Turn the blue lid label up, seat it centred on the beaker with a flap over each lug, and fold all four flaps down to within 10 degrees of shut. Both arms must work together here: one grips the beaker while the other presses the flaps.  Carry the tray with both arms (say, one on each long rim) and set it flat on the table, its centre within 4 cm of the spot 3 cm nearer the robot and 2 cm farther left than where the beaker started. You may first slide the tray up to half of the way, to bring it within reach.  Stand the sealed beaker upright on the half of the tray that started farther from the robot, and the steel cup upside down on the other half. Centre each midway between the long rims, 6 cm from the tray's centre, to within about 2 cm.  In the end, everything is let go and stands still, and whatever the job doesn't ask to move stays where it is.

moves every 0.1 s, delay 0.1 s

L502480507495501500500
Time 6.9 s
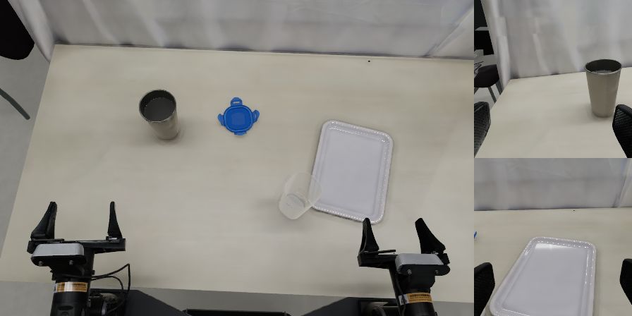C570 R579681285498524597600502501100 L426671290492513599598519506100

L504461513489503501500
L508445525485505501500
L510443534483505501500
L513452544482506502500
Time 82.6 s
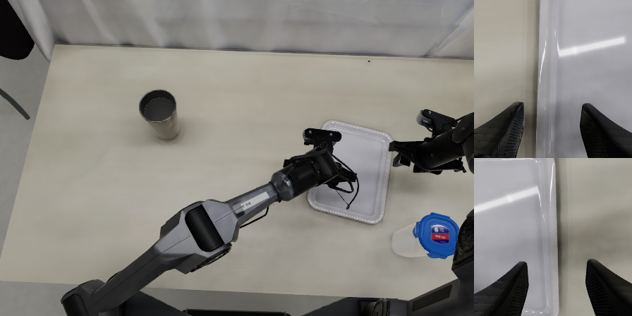C570 R602708324486599507595516474045 L551717321520595525596486475046

R495512510498499499500
R496510508
R497508507498499499500
R498507506
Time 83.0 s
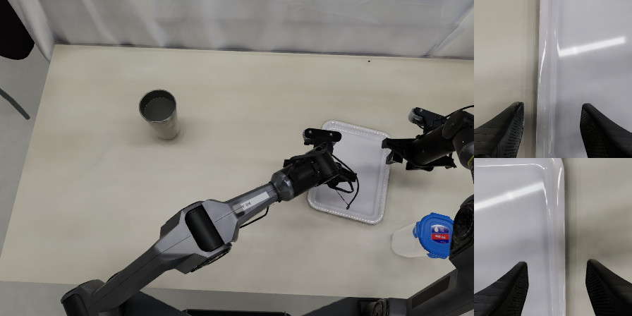C570 R600711326485599505595516473045 L551717321520595525596486475046

R498507506
R498507505498498499500
R498506505
R500503503
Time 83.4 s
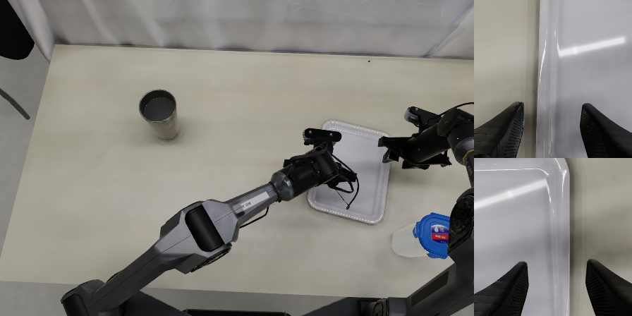C570 R599714328485599504595516473045 L551717321520595525596486475046

R500501501
hold
hold
R501510501 L500510500
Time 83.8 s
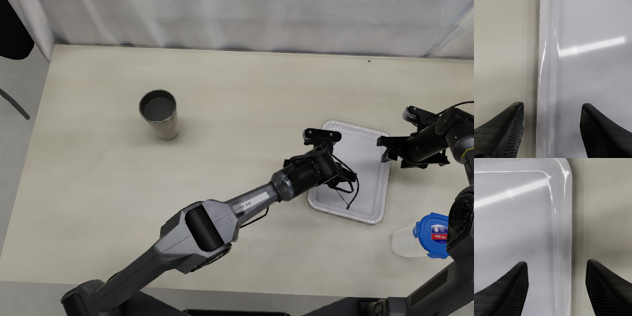C570 R599714329485599504595515474045 L551717321520595525596486475046

R501518500 L500518500
R500522500 L500522500
R500517498 L499518500
R499515497 L499516500
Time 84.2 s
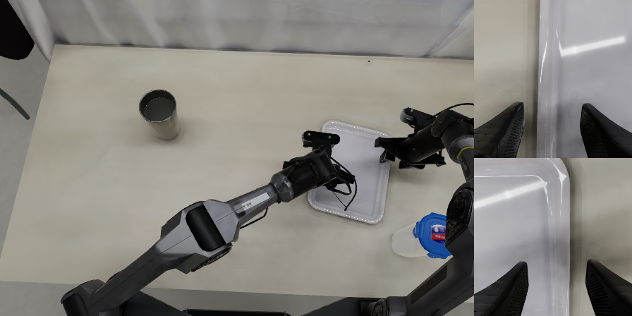C570 R599719329486599504595514473045 L551722321520595525596486475046

R499514497 L500513500
R499514497 L500513501
R498513497 L500513501
R498512497 L500513500
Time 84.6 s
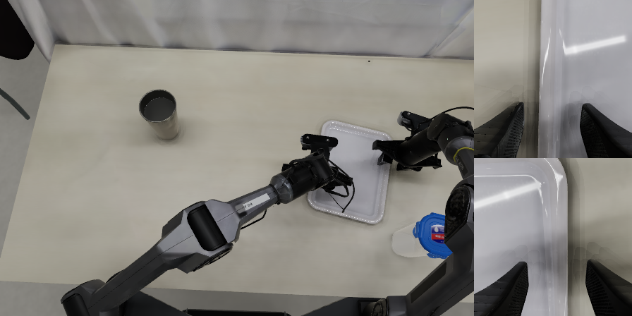C570 R599723329487599504595514473045 L551725321521595525596486475046

R498511497 L499513500
R498512496 L499512500
R498509496 L499510501
R498506497499499501460 L499508500500500501460
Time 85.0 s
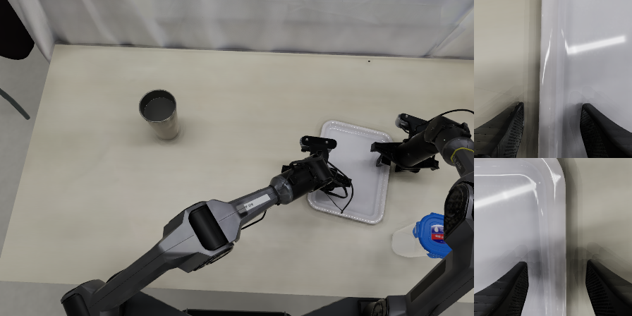C570 R600726329487599504595514473045 L552727321521594525596485475046

R498504497499500501460 L498508500500500501460
R498503497499500501469 L498508500500500501470
R497502497499500501485 L498507499500500501484
R497502497499500501485 L498507499500500501485
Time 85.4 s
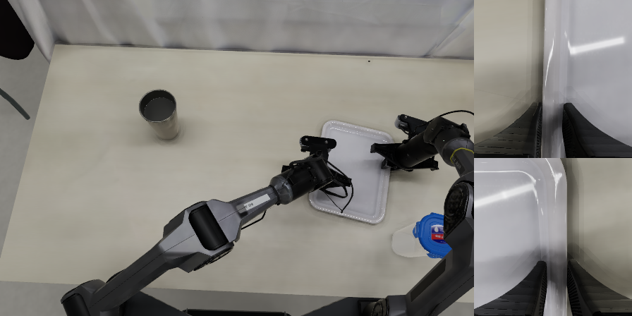C570 R600726329487599504596513474016 L552727321521594525596485476016

R497502497499500501485 L498507499500500501485
R497502497 L498507499
R497502497 L498507499
R497502497 L498507499
R497502497 L498507499
R497502497 L498507499
R498502497 L498507499
R497502497 L498507499
R497502497 L498507499
R499489499 L499492499
R500477500 L499478500
R490467494 L489469492
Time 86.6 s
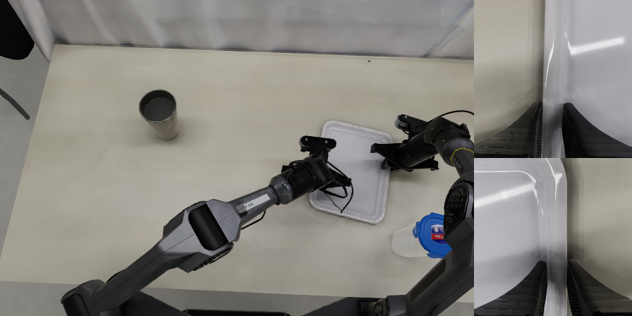C570 R600726329487599503596514474016 L551727321521595525596485476016

R481458488500499501490 L481461485
R472466483 L472470478500499500490
R468479480502498499490 L468483474501498500490
R471489482 L472493477
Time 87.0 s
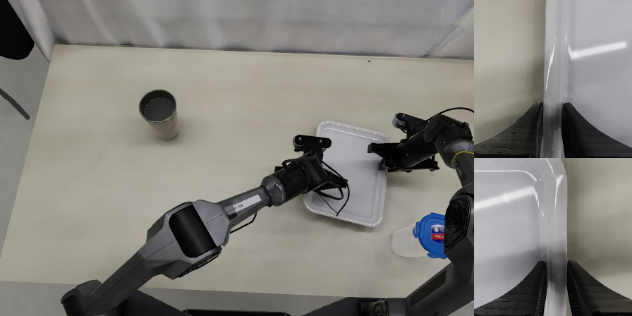C570 R591717323485599501596515476015 L543717315520595523596485477015

R471491482 L472496478
R469491482502499499490 L470495478502499500490
R472491485 L472495480
R471492484503499499490 L471495479502499500490
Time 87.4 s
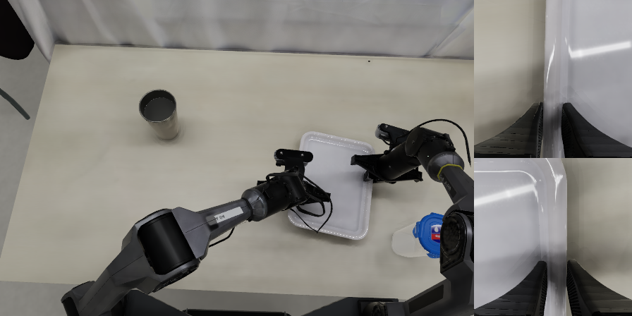C570 R582717317486599501596514478015 L534717308519595524597486479015

R469492483503499499490 L470495478502499500490
R471492484503499499490 L472495479
R471493483 L471495479502499500490
R469493482503499500490 L470495478
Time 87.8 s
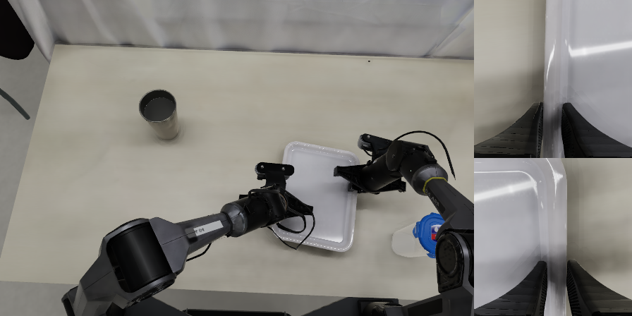C570 R571716310486599500597514480015 L523716299519595524597486481015

R472494484 L472495479502499500490
R471495483502499500490 L471496479
R470496483502499499490 L471497479502499500490
R472496484 L472498480
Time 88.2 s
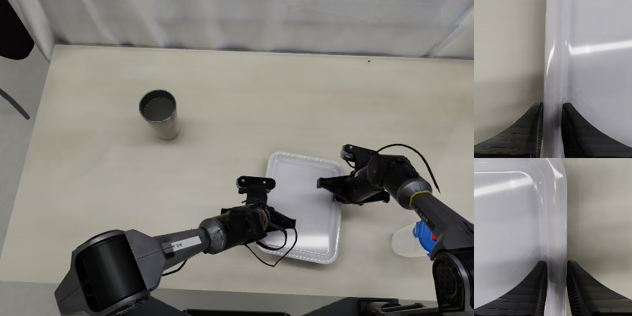C570 R560716303486599500597514482015 L512716292518595525598486484015

R481505489502500499490 L481506487502499499490
R490511495 L490512493
R496515499 L496515497
R498515500 L498515499
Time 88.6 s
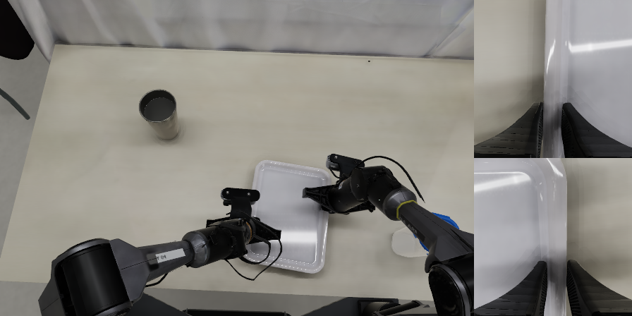C570 R555718300486599501598514483015 L507719288518595526598486484015

R499514500 L498513499
R499511500 L498510499
R499509500 L498507500
R500508501 L499507500
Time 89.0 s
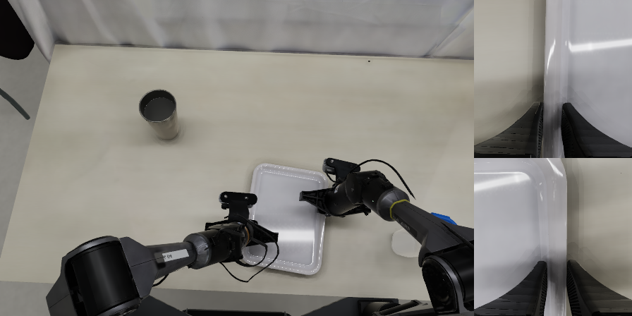C570 R554723299487599502598514483015 L506723287519594527598485484015

R501509501 L500507500
R501510501 L500508501
R501508501 L500506501
R501505501 L500503501
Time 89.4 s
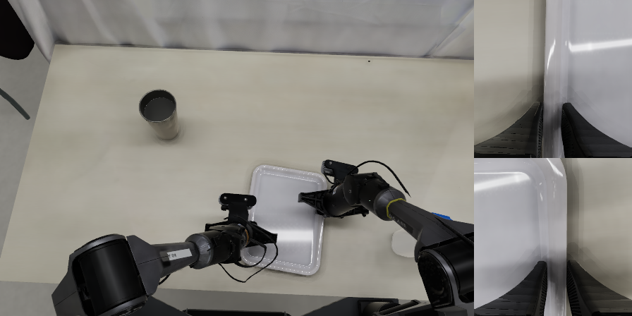C570 R554725299487599502598514483015 L506726287519594527598485484015

R501502501
hold
hold
hold
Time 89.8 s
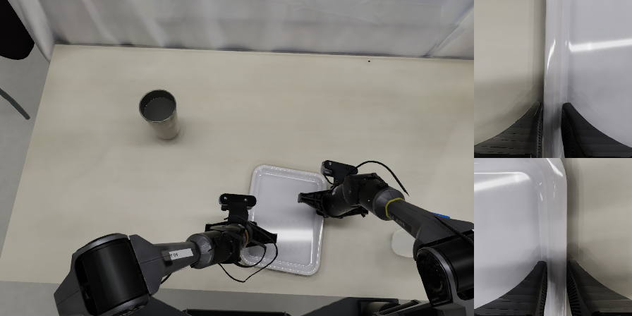C570 R554726299487599502598514483015 L506726287519594527598485484015

hold
R501499500 L500499500
R500496500 L500498499
R500495500500500500514 L499497499500500501514
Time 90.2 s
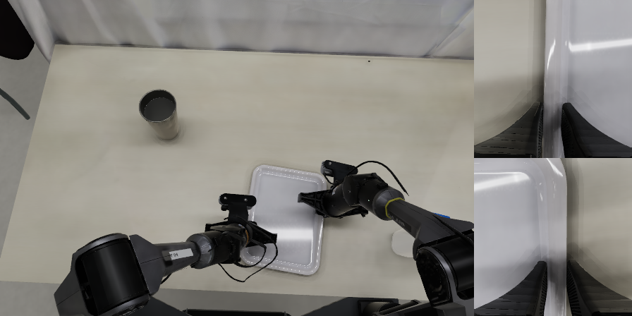C570 R554726299487599502598514483015 L506726287519594527598485484015

R501494500 L499495499
R501491501501500500509 L499493498500500500509
R501488501 L499491497
R502482502501498500511 L498486496500500500511
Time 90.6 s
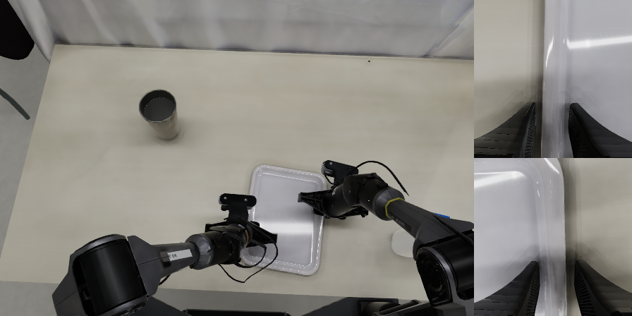C570 R554725299487599501597513480027 L506725287519594528598485484026

R502477502502498500512 L496484494500501501511
R503469507503497500506 L492477499500501500506
R504462513504497500500 L489472504
R511462522505497499500 L478478514502502498500
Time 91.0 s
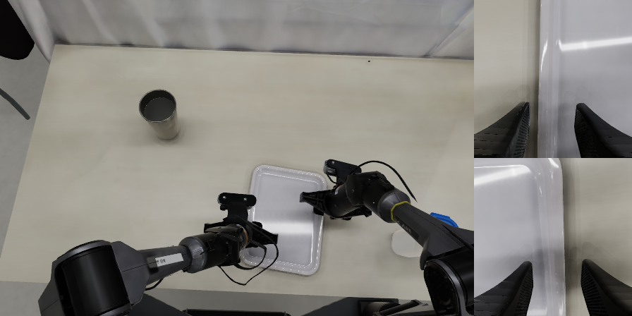C570 R554719299487599501597513482038 L506717287521594528597483483036

R518465528506498498500 L469487521504503497500
R523468532506497497500 L464494526505504496500
R517475524505497497500 L476496518504504496500
R521475521506496497500 L478495519506504495500
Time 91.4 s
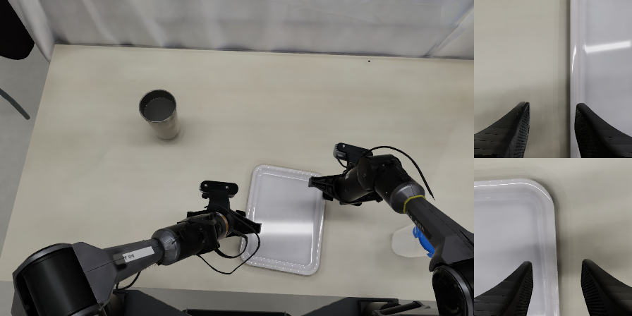C570 R559711306488599504597512481038 L496714293523592531597482481036

R525475520506497497500 L475495522508503493500
R531471524507497496500 L469495527510503492500
R523475519506497497500 L478496520508503495500
R527474514506497497500 L479494520511503495500
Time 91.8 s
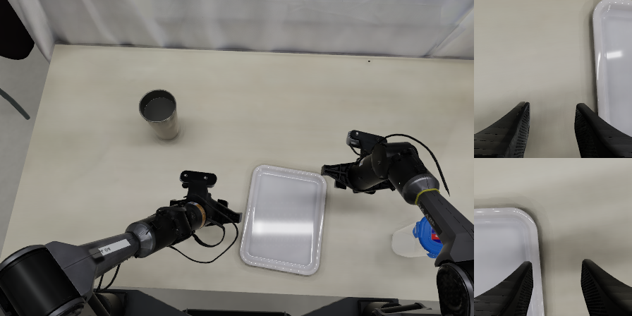C570 R566706311491599507598510481038 L487714300530588537595478477036

R532471511506498497500 L477492523513502495500
R537468511506498496500 L473491526515501494500
R539466506507498495540 L473490527517500495540
R540466501507498495540 L474488527518499496540
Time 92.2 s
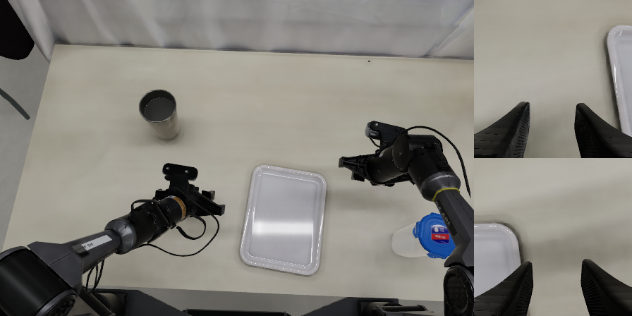C570 R577699314494599511598508480052 L478712308536580548593476471051

R540466498507499496540 L475487527518498497540
R538466492507499496527 L475487527519497498528
R537467487507499496514 L475487526519496499515
R535468484506499496500 L475488525518496500500
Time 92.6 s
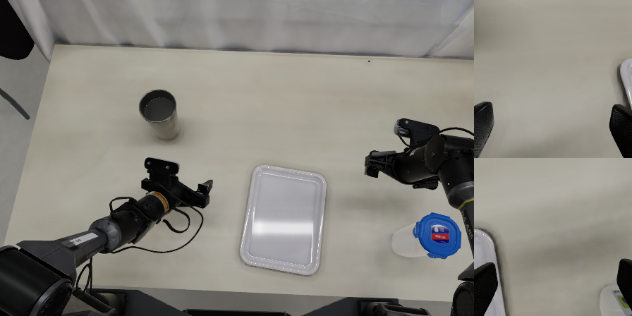C570 R587692312497599516598506479096 L472709315537570561592478469096

R532471477506499496500 L474489525517495501500
R529473471506500496500 L473489524517495502500
R526475469506500496500 L473489523516494503500
R522478465506500497500 L473489522516493504500
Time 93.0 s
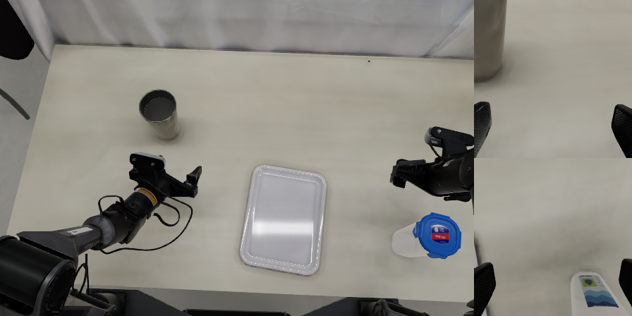C570 R599684303502598521597503476098 L464705324534556576594484469098

R517480463506499497500 L473489522516493504500
R513482463506499497500 L474490520515493504500
R507486474504499498500 L480493515511494503500
R503489478504499498500 L482494512509495504500
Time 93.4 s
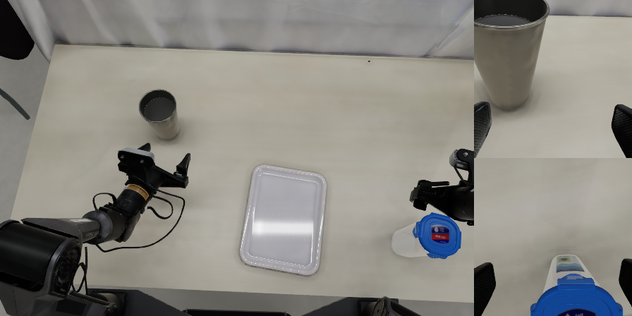C570 R604680292504597525597502474098 L458702330528544585596491473098

R500492479504499498500 L483496510508495504500
R499493479505498497500 L483496509508495504500
R499493482504498497500 L485496508507495503500
R499493486504498498500 L486497507506496503500
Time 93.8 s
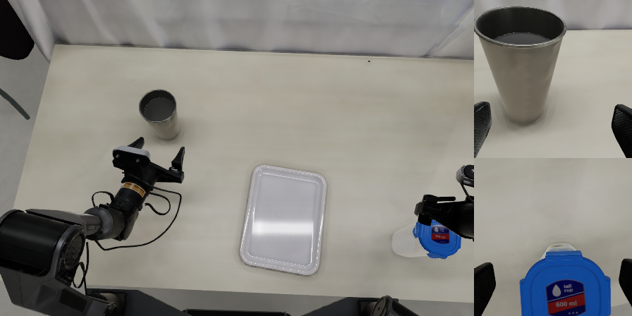C570 R604679286506596528596502473098 L455701333525539589597495475098

R499493489503498498500 L487498506505496503500
R499494490503498498500 L488498505504496502500
R499494490503498498500 L489497505504496502500
R499494490503498498500 L489497505504496502500
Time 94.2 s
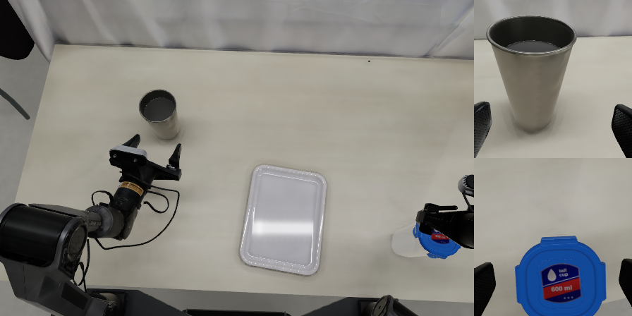C570 R604679282507595530596501473098 L453700335523535591597497477098

R499494491503498498500 L489498505504496503500
R498494494503498498500 L490498504503497502500
R498494497502498499500 L492498503503498502500
R499494498 L493499503502498502500
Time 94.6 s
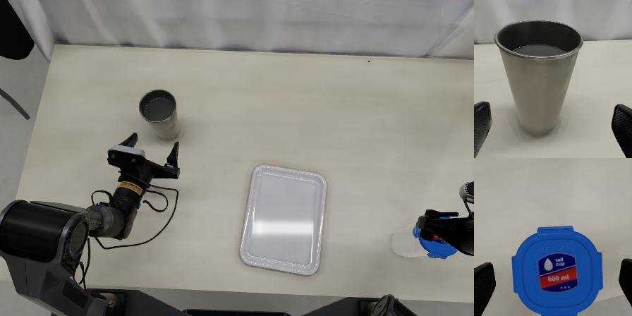C570 R604679280507595531596501473098 L451700335521534592598498479098

R499495499 L495499502
R499494500502498498500 L496499502
R499494500502498498500 L496499502
R499495500 L496499502
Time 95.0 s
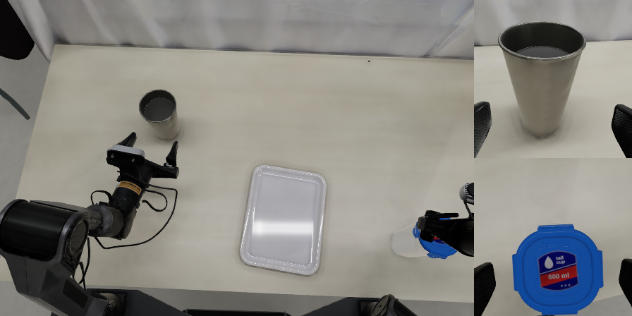C570 R604678280507595531596501473098 L450700336520533592598500479098

R500496500 L497499501
R500497501
R501498501
R501498501
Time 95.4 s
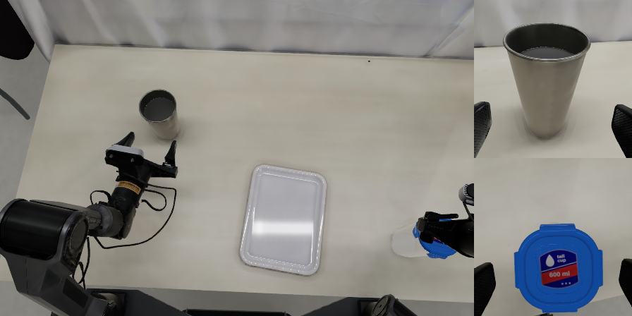C570 R604678280508595532597501475098 L450700336519533593598500480098

hold
hold
hold
hold
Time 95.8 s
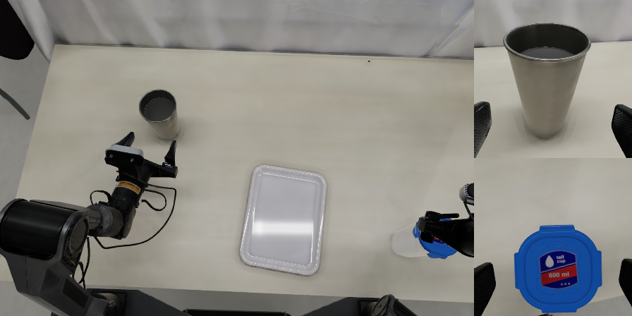C570 R604678280508594532597500475098 L450700336519533593598500480098

hold
R500508499 L500502507
R501516499 L500504514501500499500
R501524499 L499505520
R501528500 L500505521
R501526501 L503505524502501500500
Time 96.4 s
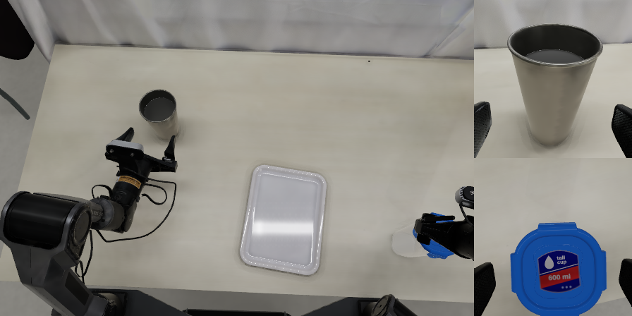C570 R604683280508594532597501475098 L448701342517531593598500482098

R501523501 L506507526
R501516501 L506507518
R501512500 L506506516500501499500
R500510500 L506507515
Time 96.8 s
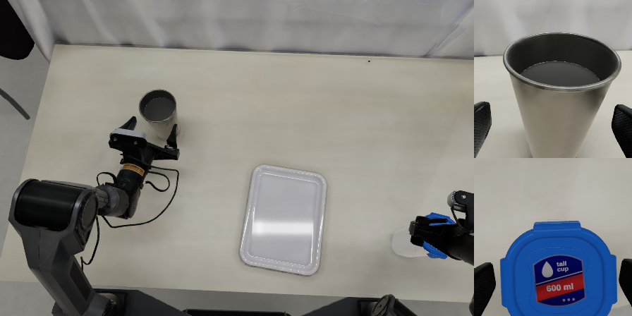C570 R604687280509594533597500475098 L449702349517529594598500482098

R500510500 L506507515500501499500
R500510500 L506506511
R500508500 L506506509
R500507500 L505505509
